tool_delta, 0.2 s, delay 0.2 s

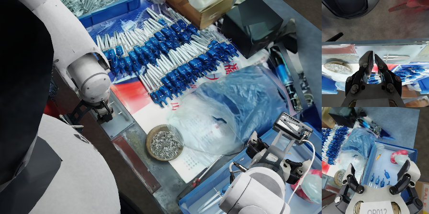R 274 729 275, 47 58 66, 80 3 -60, 126. L -172 916 447, 1 100 0, -59 0 81, 2. Camera 949, 0 88 47, 100 0 0

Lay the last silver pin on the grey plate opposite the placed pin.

L501501510500500501498
